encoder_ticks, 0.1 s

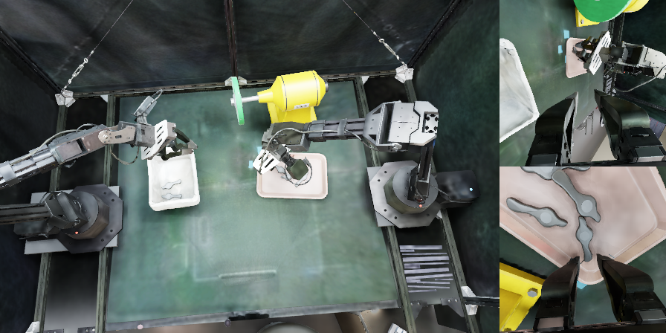R joints -20 18 15 1 54 -153, 135 -91 15, -1 -1 -100, -68 74 0, 24. L joints 31 -27 43 -42 33 -35, 121 131 219, 5 -78 -62, 6 -62 78, 22. Camera -221 -6 1044, 32 -1 -95, -7 -100 -1
1826,2255,2215,2056,2667,313,24,2402,1743,2538,1575,2423,1647,22

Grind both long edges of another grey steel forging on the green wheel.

1827,2259,2217,2055,2667,315,24,2424,1744,2569,1462,2394,1754,23
